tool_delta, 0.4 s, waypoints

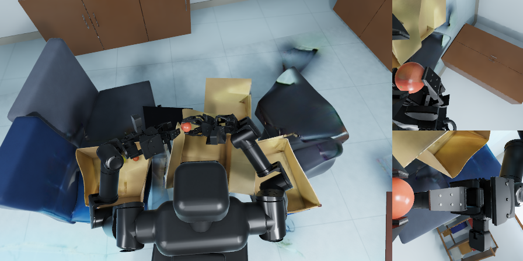R -64 930 551, -98 19 7, -13 -87 48, 49. L -114 927 544, 83 14 54, 54 -45 -71, 68. Camera 1401, -1 87 50, 100 2 0

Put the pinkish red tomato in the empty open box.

R492459417494484518498 L483484440507498500501
